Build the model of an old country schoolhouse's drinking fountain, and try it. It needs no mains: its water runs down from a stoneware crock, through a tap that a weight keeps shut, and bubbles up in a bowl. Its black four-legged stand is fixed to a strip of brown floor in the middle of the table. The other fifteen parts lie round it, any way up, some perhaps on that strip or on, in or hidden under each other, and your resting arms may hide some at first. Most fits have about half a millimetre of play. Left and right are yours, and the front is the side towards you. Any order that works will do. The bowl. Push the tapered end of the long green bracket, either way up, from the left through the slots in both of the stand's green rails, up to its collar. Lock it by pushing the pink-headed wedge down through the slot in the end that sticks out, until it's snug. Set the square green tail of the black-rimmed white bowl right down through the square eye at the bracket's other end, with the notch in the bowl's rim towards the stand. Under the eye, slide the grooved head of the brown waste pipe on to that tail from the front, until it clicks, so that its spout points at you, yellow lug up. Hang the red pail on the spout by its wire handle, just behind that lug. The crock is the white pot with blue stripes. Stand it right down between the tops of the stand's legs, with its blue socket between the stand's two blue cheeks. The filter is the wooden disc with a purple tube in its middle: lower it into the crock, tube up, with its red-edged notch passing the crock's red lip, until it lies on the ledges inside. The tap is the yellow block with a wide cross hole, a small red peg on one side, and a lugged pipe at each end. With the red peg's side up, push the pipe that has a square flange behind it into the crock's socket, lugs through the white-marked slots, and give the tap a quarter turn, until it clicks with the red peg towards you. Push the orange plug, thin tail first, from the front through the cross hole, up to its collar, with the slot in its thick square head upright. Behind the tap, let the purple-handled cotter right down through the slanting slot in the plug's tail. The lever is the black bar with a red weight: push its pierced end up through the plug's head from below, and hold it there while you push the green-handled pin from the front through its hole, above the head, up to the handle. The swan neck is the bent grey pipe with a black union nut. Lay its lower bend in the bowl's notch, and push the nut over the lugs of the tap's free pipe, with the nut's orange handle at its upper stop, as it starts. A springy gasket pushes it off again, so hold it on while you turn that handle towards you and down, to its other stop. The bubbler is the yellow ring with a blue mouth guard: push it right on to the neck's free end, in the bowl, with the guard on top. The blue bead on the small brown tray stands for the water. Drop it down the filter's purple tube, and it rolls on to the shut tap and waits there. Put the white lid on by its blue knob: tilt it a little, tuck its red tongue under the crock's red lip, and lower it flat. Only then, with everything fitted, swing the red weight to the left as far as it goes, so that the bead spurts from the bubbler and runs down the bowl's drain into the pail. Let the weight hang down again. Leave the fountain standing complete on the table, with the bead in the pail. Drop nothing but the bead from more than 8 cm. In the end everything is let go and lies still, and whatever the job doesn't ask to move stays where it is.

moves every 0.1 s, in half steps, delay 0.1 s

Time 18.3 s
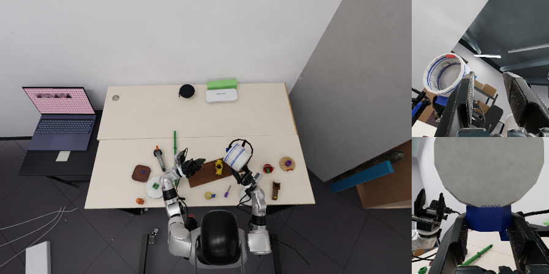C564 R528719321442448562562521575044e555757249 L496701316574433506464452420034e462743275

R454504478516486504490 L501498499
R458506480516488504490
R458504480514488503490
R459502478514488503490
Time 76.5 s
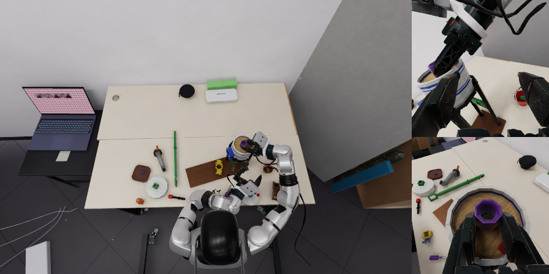C564 R539711341420544542547502588028e577703281 L550711313559503581574538445069e489728285

R499518499
R499518499494500500490
R499518499494500500490
R500518500493500499490
R499518499493500499490
R499518499493500499490
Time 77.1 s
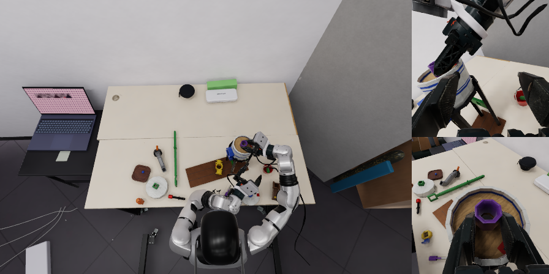C564 R539711341420543542547501588028e577704281 L550711313559503581574538445069e489728285

R499514499
R499514499494500500490
R499514499494500500490
R499514499
R500516500494500500490
R499516499494500500490
R499516499494500500490
R499516499494500500490
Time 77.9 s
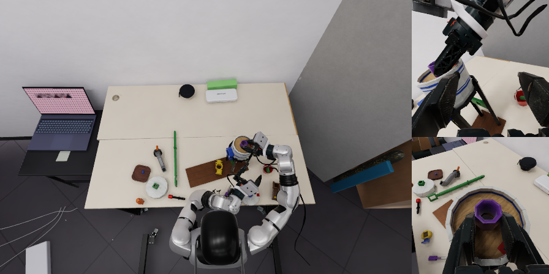C564 R539711341420543542547501588028e577704281 L550711313559503581574538445069e489728285

R500516500493500499490
R500510500494500500490
R500504500497500500490
R499498499
R500492500501500499490
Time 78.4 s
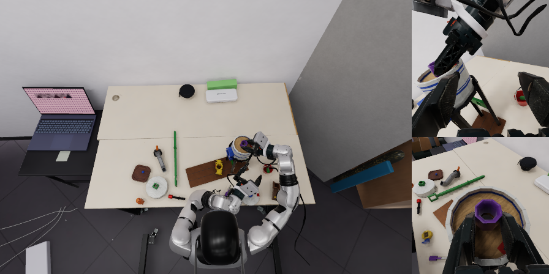C564 R539711341420543542547502588028e577704281 L550711313559503581574538445069e489728285

R500492500
R500494500
R500494500
R500494500
R500494500
R500494500
R500494500
R500494500
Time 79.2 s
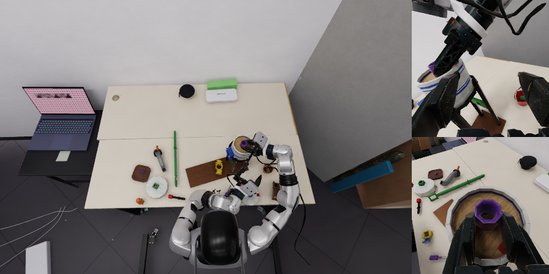C564 R539711341420544542547502588028e577703281 L550711313559503581574538445069e489728285

R500494500
R500494500
R500496500
hold
R500496500
R503496500
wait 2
R500500497497500497490
R499502496494500494490
R500506497494502494490
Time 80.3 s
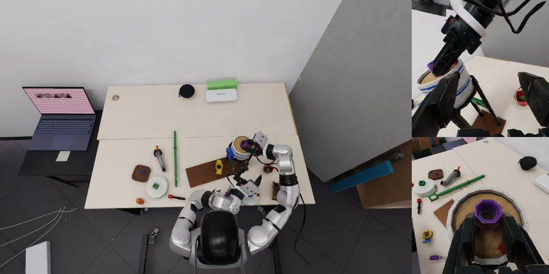C564 R538710341420544541547502588028e577703281 L550711313559503581574538445069e489728285

R500510500
R500510500
R500510500
R499510499
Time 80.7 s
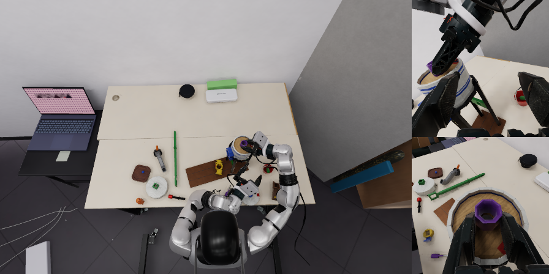C564 R538710341421546542547502588028e577702282 L550711313559503581574538445069e489728285

R500512497
R501512499
R503512500
R500512500
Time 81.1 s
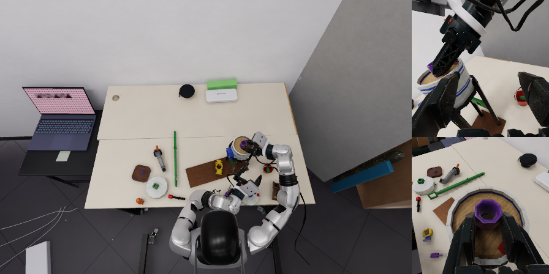C564 R538710341422546542548501588028e577702281 L550711313559503581574538445069e489728285

R500512500
R499516501
R500520503
R499518501
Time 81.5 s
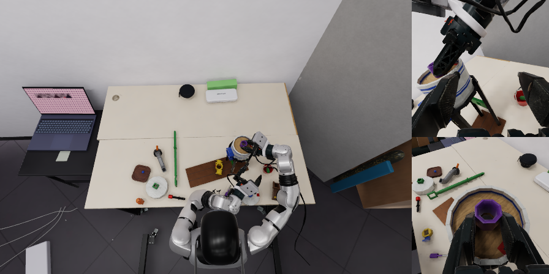C564 R538711341421545542547501588028e577703281 L550711313559503581574538445069e489728285

R500518500
R500518500
R500518500494500500490
R500516500494500500490
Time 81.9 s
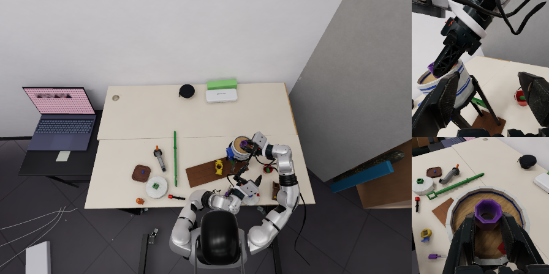C564 R538711341421545542547500588028e577703281 L550711313559503581574538445069e489728285

R500516500494500500490
R500516500494500500490
R500516500494500500490
R500514500494500500490
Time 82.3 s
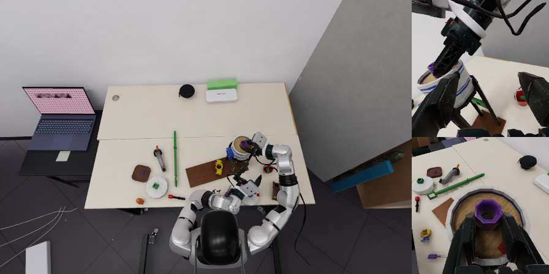C564 R538711341421545542547500588028e577703281 L550711313559503581574538445069e489728285

R500514500494500500490
R500514500494500500490
R499514499493500499490
R499514499493502499490
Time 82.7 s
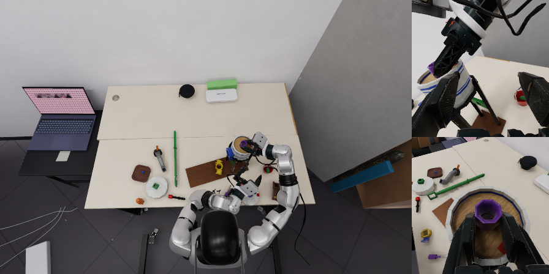C564 R538711341421544542546500589028e577703281 L550711313559503581574538445069e489728285

R500514500
R499514499
R500514500
R500510500496500499490
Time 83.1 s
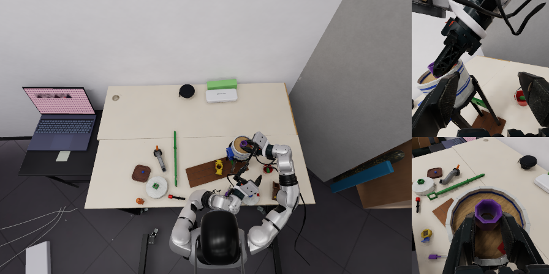C564 R538711341421544542547501588028e577703281 L550711313559503581574538445069e489728285

R500506500497500500490
R500504500
R500500500500500500490
R500502500500500500514
R500502500500500500512
R501502499500500500509
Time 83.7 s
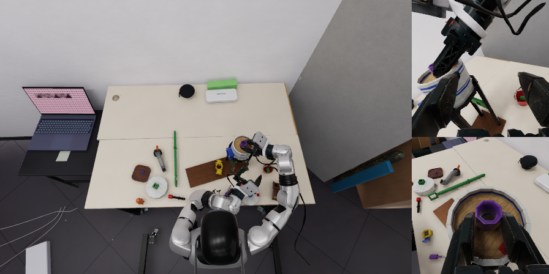C564 R538711341420544541546501589037e577703281 L550711313559503581574538445069e489728285

R504504501
R504504501
R504502501
R504502501
R504502501
R503502500
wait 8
R507492499
R511480497
R523466489
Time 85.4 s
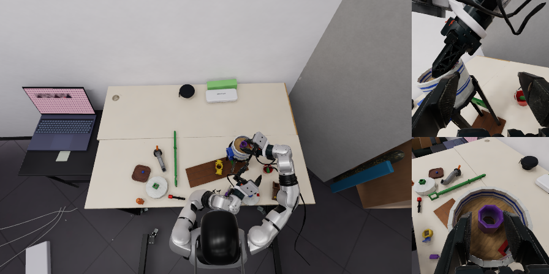C564 R539710341420545541546502589038e577702281 L550711313559503581574538445069e489728285

R533456485
R527452482
R513452482506494503500
R502464487507494501500
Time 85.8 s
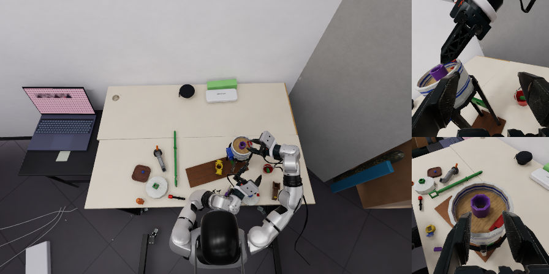C564 R546706339422547543550503587038e578700280 L550711313559503581574538445069e489728285

R494474491507494501500
R489480494507494501500
R487478496507492501500
R486478494507492501500
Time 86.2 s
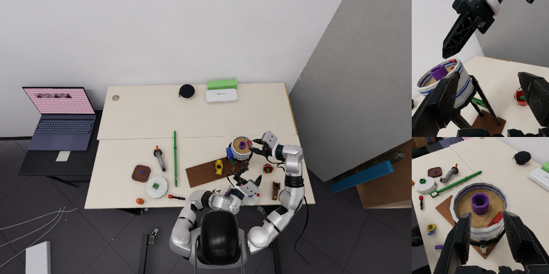C564 R546705338423547543550503587038e578699279 L550711313559503581574538445069e489728285

R489484497506494503500
R494492497
R496494499
R496496499
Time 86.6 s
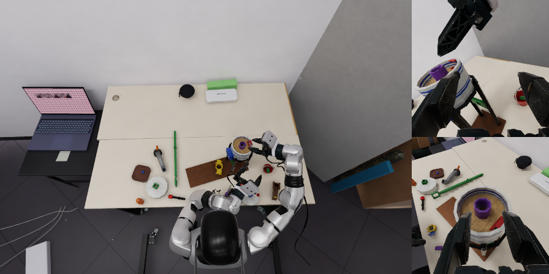C564 R545703338421545542548501588038e578698279 L550711313559503581574538445069e489728285

hold
hold
hold
R507504490506502503531 L491514506494496500500
R517506483510504504531 L483530511489492500500
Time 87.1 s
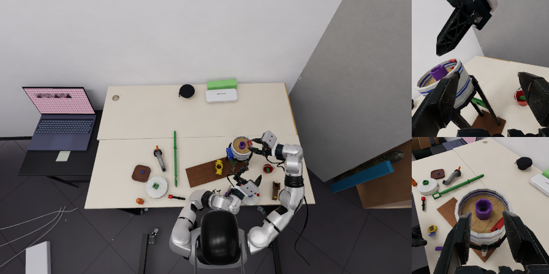C564 R546703338421544543548501588050e580699277 L549712313559503581574538445069e488730285

R529514469518506507519 L473546515482488498500
R529514464524506510500 L466554517480486497500
R530514459527508513500 L463556517479486496500
R523502461530508513500 L464556515479486496500
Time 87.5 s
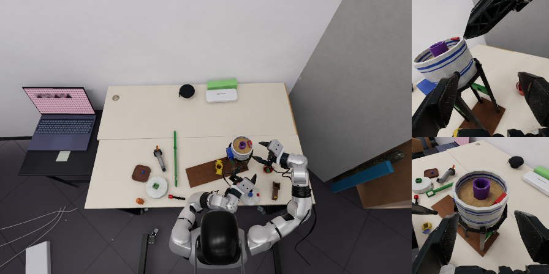C564 R553710332423538551554497584069e587704267 L543721316551513585580530448069e486735282

R526498466528512514500 L467554512480488497500e489538474
R527494471528512514500 L467554512479488498500e490536473
R527490473525514514500 L466548514482488498500
R527486476525516512500 L469544514484488498500
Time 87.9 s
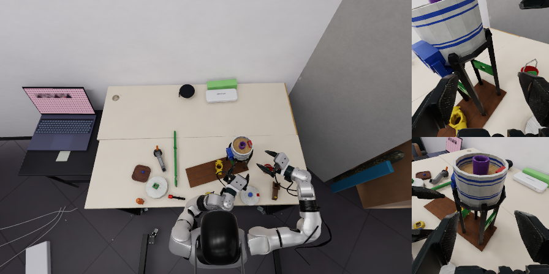C564 R561718326427530562563495577069e592706253 L537732319544525586584522451069e483741278

R519476482527516510500 L467546512484488498500
R520462486532516510500 L470546512483488497500
R524480485524518502500 L472546511483488497500
R527514479511520500500 L473546510483488497500
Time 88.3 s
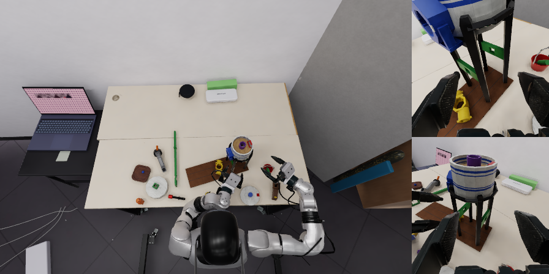C564 R566718322433516572572493569069e593710243 L531740321537534586588516455069e480744276

R517526478507518499500 L473544510484488498500
R510530479504516499500 L473544510484490498500
R499532482503514500500 L474542508486490497500e493516482
R493532482501514501500 L476540507486490497500e495516480
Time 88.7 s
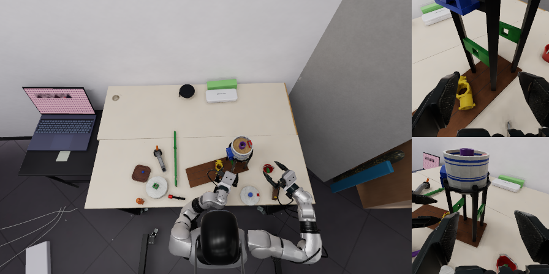C564 R568723318441512580580493560069e593717236 L526749323531542585591511461069e478747273

R485532484501510501500 L479536507487492498500
R482532487499508501500 L479534507489492500500
R479530490499506501500 L480536505487492498500
R477532488497506503500 L480536505487492498500
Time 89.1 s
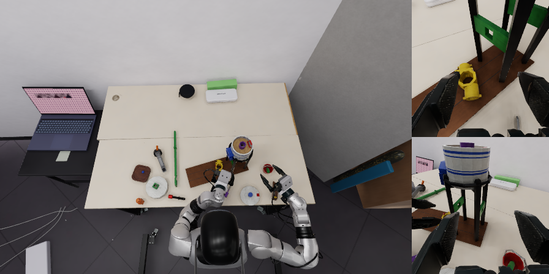C564 R565727317445509583583495555069e591722232 L522755324526549583594507466069e476749270

R477532488497504503500 L482532504487494498500
R477532488497504503500 L483530503490494498500
R480532488494504503500 L486528503490494498500
R483530489494506503500 L486530503490494498500
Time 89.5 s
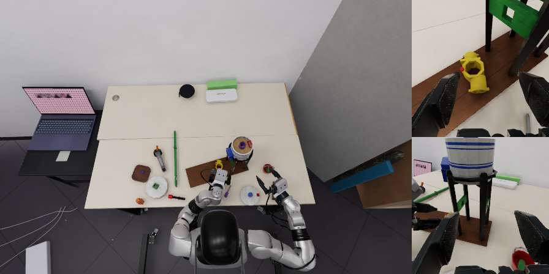C564 R562731315448507585585498553069e590725230 L518761325523554581595505470069e475750269

R486528489494506503500 L486528503490494498500
R489528489496506501500 L486526503490494498500
R490522490 L493518501493496499500
R494516491 L494514500
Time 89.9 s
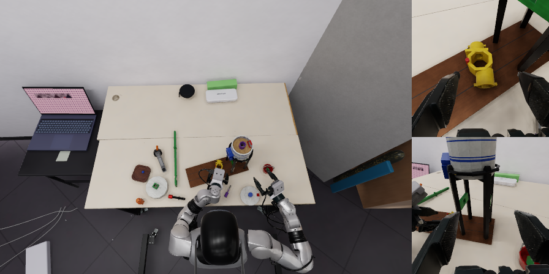C564 R560734314451506587587501550069e589727229 L515765326519559579597503474069e474750268

R497512494 L496514499496500499500
R500510494 L496512499496498499500
R499510496 L496512499
R499510496 L496514499496498499500
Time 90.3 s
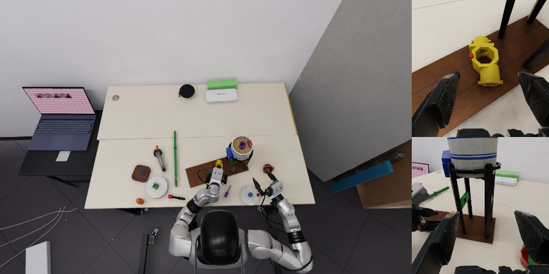C564 R560734314451507587587501550069e588727228 L514767326518561577597502476069e473751268

R499506496 L499512499496500499500
R500504497 L500508497
L503504497
L503500497
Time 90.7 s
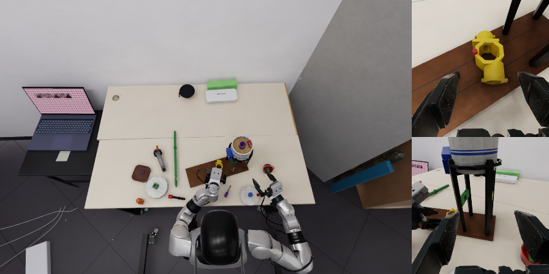C564 R559735314451508587587501550069e588727228 L513769326517562576597501477069e473751268

L506500497
L506500497
L506500497
L506500497
L506500497
L503500497
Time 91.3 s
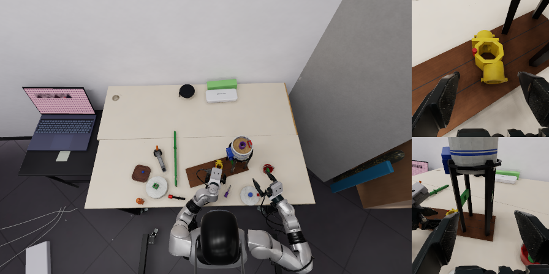C564 R559735314451508587587500550069e588727228 L513769326518562576597501477069e473751268

hold
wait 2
L503508514
L507516527501498499500
L504518527
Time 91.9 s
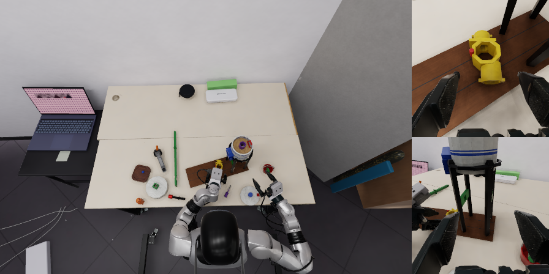C564 R559735314451508587587500550069e588727228 L514770328519562576597500476069e473751268

L501518524
L504514521
L504514521
L501512518
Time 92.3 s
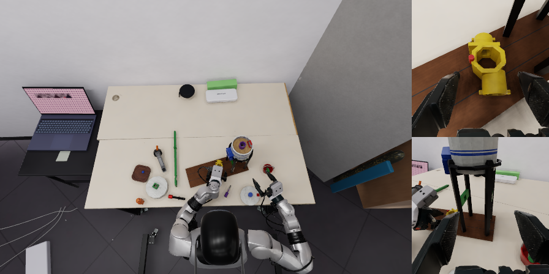C564 R559735314451508587587500549069e588727228 L515773331518562576597500477069e473750270

L503510517
L503508517
L503510517
L503508514
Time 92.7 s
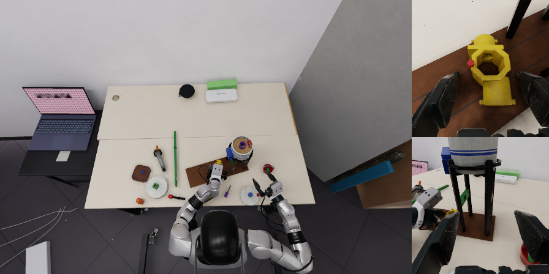C564 R559735314451508587587500549069e588727228 L515775334518562576597500477069e474749271

L501504510
L501498507
L501498504500498500460
L501498504500498500460
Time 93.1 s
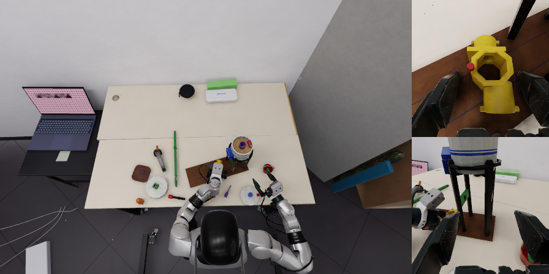C564 R559735314451508587587500549069e588727228 L515776335518562576597500477056e474748271

L500498503500500500469
L500498503500500500485
L500498503500500500485
L499498501500498500485
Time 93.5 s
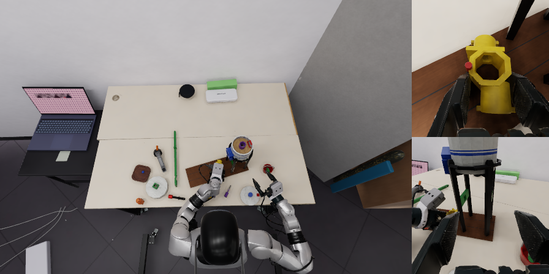C564 R559735314451508587587500549069e588727228 L516776335518562576597499477041e474748272

hold
hold
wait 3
R493502501504502499500 L500478500
R487506504511502497500 L500458500
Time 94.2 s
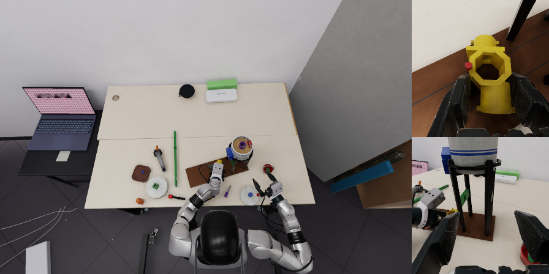C564 R560735314451508587587500549069e588728228 L515775335517562576598500478041e475748272

R469508505524502496500 L501454501
R455508505533500493500 L501464501
R448508504534498492500 L481482513500506497490
R443508502533496490500 L467490521503510497490
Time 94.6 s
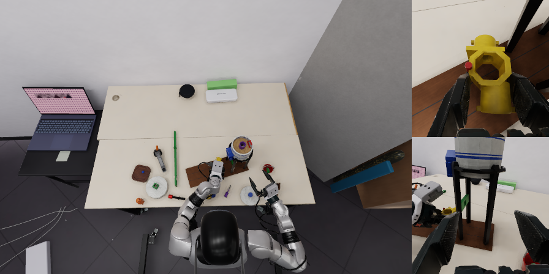C564 R554736315453494588588489547069e584735229 L514768336517561577597500478041e473746274

R445508501528496492500 L452476519506518494490
R448508501527496493500 L450456512509526492490
R460506500518496496500 L463454505506524492490
R459504498518496496500 L477450497504532490490
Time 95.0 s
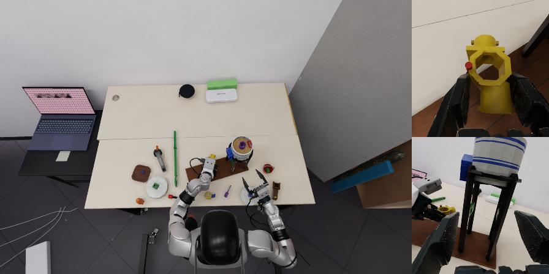C564 R547737316452483586587478545069e579743231 L503764340526558577595501468041e463743275

R453502498520496495500 L485446490504538490490
R451500498521496496500 L480442486504544493490
R451502498516496496500 L499444479500546492490
R453502498514494497500 L507448476497546494490
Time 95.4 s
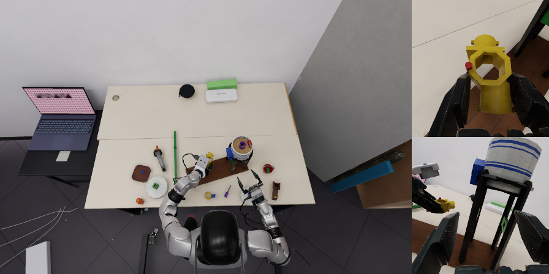C564 R541738316451475583586471542069e575747233 L501755338546556569584499445041e453737276

R453500498513494499500 L510452476497546494490
R453500498513494499500 L512456475494546497490
R453500495513494499500 L510460476494544500490
R456498495510494499500 L509454483497542503490
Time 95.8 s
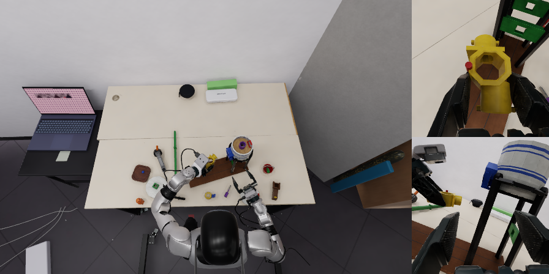C564 R535738317449470581585466541069e572750235 L504747333565556551564496423041e448728279

R459498495508494500500 L507454485496540504490
R463496497507496501500 L506444489497540506490
R465496498506496503500 L501442493499534507490
R470494495504494501500 L496454499499522504490
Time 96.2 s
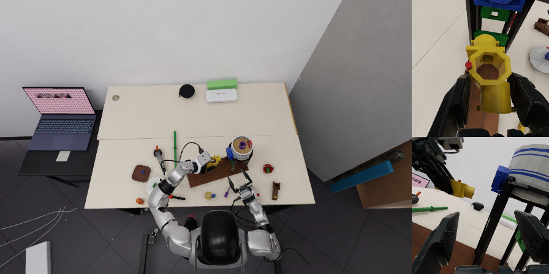C564 R531739317449468580584464540069e569752237 L507737329574559532541498409041e448718283

R476494495504494501500 L494462503499514504490
R483494494 L494464506499510501490
R486494497 L493462507501508501490
R487492496 L493468507500506500490
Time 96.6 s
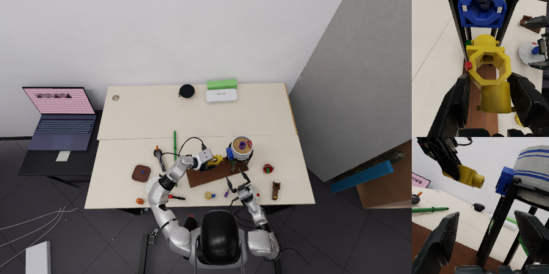C564 R529739317448468579584463540069e568753237 L508732328575562523531498405041e449711285

R487492496 L498476510
R487492496 L503482514
R489492497 L506486511
R492494497 L507488513
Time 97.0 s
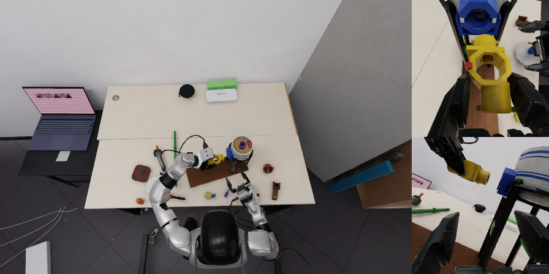C564 R528739317447467578583463541069e568753237 L510730329575562521528498404041e451709286

R496496499 L507488513
L508490514
L501490513
L497490511
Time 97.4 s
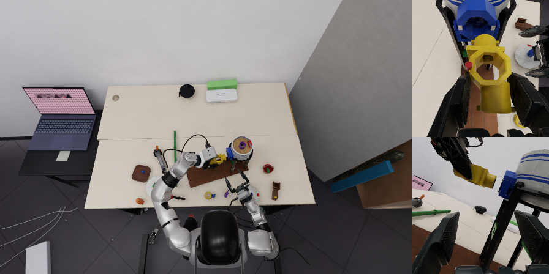C564 R528738316447466578583463541069e568753238 L512730329575562520528498404041e453709287

L493488510
L493488510
L493488510
L493488510
L494490508
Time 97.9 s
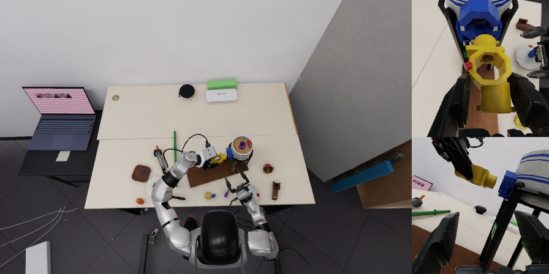C564 R528738316447466578583463541069e568753238 L511729330575562522529498404041e453709287

L497492506
L497494503
L499496501
hold
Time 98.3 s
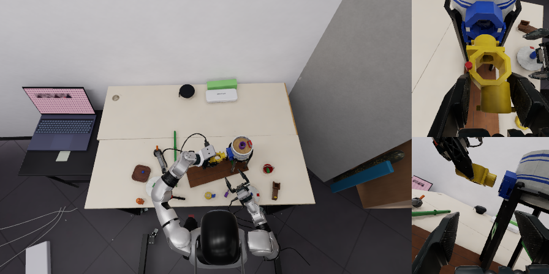C564 R528738316447466578583463541069e568753238 L511729331575562523531498405041e453708287

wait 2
L504498501501498501490
L508494503503496503490
L513496502503496503490
L517498500
